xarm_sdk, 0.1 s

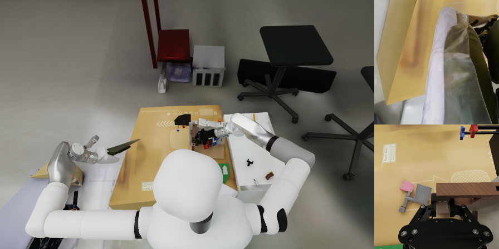R 479 -23 170, 9 80 -59, 99 -10 1, 18. L 384 417 113, 19 -48 -86, 19 -84 51, 70. Camera -160 33 1250, 56 -1 -83, -4 -100 -1
right.set_servo_cartesian([478.5, -22.8, 170.3, 179.0, -53.6, 85.0])
right.set_gripper_position(218)
left.set_servo_cartesian([383.7, 417.4, 113.1, 149.2, -3.9, 15.4])
left.set_gripper_position(850)

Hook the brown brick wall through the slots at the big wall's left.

right.set_servo_cartesian([478.9, -23.9, 162.4, 179.5, -53.3, 84.3])
right.set_gripper_position(0)
left.set_servo_cartesian([383.8, 417.6, 113.0, 149.2, -3.8, 15.5])
